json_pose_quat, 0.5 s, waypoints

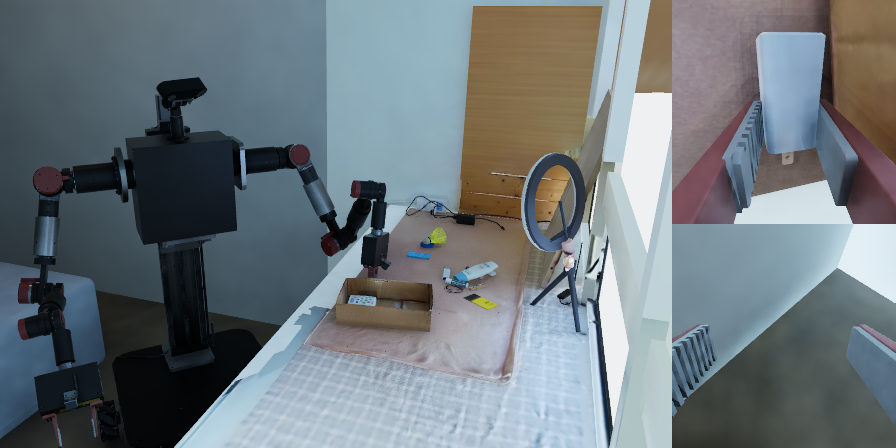R 607 -390 -91, 74 2 -68, 0 -100 -3, 70. L 410 487 34, 14 -16 -98, 68 -70 21, 25. Base. Head 28 46. Camera 1875 -320 843, -85 40 -34, 42 91 0
{"right": {"position": [0.607, -0.390, -0.091], "rotation": [0.012, -0.915, 0.004, -0.403], "gripper": 0.070}, "left": {"position": [0.410, 0.487, 0.034], "rotation": [0.102, 0.922, 0.372, 0.035], "gripper": 0.025}, "base": [0.000, 0.000, 0.000], "head": [0.488, 0.801]}

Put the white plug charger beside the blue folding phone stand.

{"right": {"rotation": [0.013, -0.915, 0.004, -0.403]}, "left": {"position": [0.391, 0.519, 0.088], "rotation": [0.098, 0.921, 0.376, 0.031], "gripper": 0.013}}
